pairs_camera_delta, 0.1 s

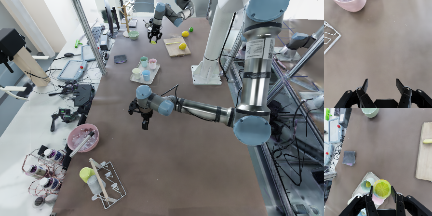R -86 -634 1453, -24 62 75, 92 -10 38, 57. L -90 99 992, 0 58 81, 20 -80 57, 87. Camera 1028, 0 -58 -82

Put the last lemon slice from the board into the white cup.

R: position x=-62 y=+87 z=-13 rotation rx=-0.9 ry=-2.7 rz=+1.4 grip=-40 | L: grip=+1
